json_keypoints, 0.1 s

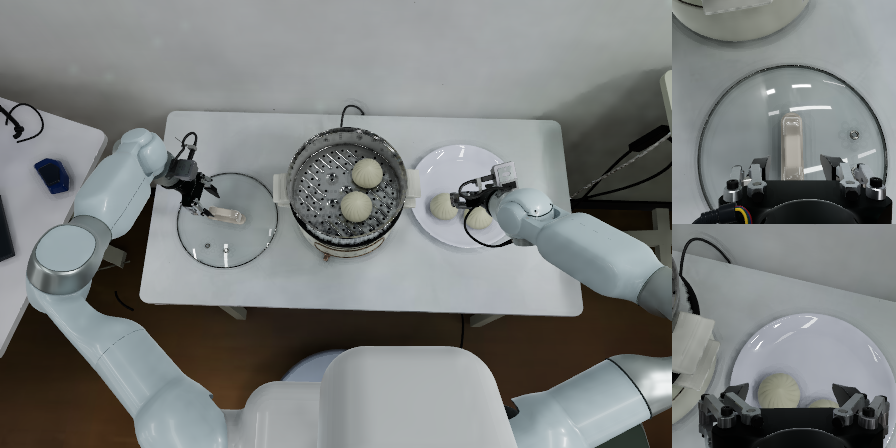R 549 -287 207, 50 12 -85, 25 -97 1, 90. L 536 357 108, -5 -30 -95, -98 17 0, 55. Camera 76 22 1345, 32 1 -95, 2 -100 -1
{"right": {"points": [488.2, -301.7, 309.3, 534.7, -233.8, 206.2, 562.6, -339.8, 207.2]}, "left": {"points": [542.7, 392.7, 222.8, 499.5, 363.5, 108.4, 573.2, 350.5, 108.4]}}

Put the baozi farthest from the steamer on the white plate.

{"right": {"points": [488.1, -257.0, 337.1, 541.2, -191.8, 235.5, 562.5, -299.3, 236.7]}, "left": {"points": [542.7, 392.8, 222.9, 499.4, 363.6, 108.5, 573.5, 350.5, 108.5]}}
